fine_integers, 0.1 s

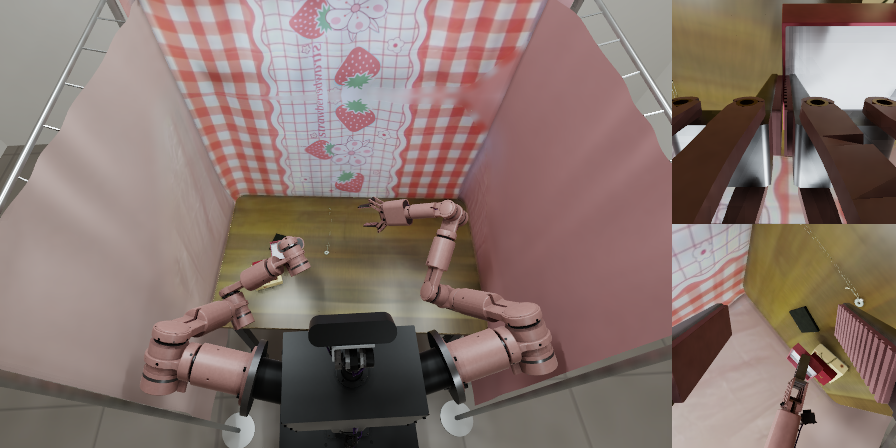R 542 -91 209, 36 72 -59, -65 -26 -71, 64. L 480 177 110, 45 7 -89, -15 99 0, 1. Camera -191 27 1330, 53 -1 -85, -5 -100 -1
54154,-9147,20925,-19620,10111,141,6394,48005,17681,11042,-2057,26603,449,119

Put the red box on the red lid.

54070,-8930,20907,-19653,10073,100,6527,45634,20818,10687,-2867,26623,682,0
